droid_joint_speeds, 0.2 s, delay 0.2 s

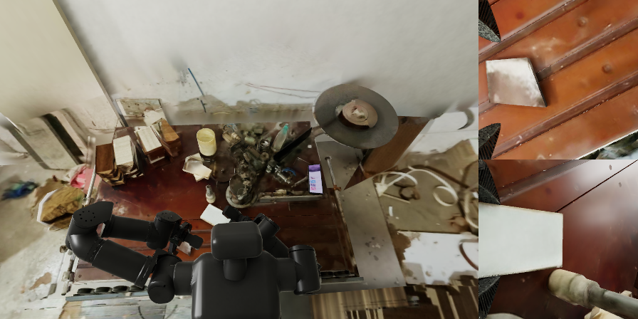R joints -6 -17 43 -141 2 83 20, 323 67 19, 38 59 -71, 85 -53 1, 85. L joints 36 121 10 -160 22 49 -34, 211 248 39, 0 0 -100, -88 48 0, 95. Camera -121 -8 1339, 52 -2 -85, -4 -100 0

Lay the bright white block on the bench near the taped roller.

[0.06, -0.03, 0.00, 0.12, 0.01, -0.17, -0.01, 0.32, 0.00, 0.00, 0.00, 0.00, 0.00, 0.00, 0.00, 0.00]
